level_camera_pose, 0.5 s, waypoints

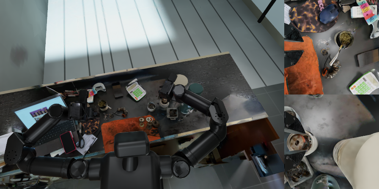R 176 1147 596, 9 98 18, 88 1 -47, 37. L -297 1071 429, 17 95 25, 99 -17 -2, 18. Camera 1276, 0 87 48, 100 0 0
R544787399509598518588501453037 L426768357517595525599483498018

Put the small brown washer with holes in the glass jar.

R545790399510598518588500453049
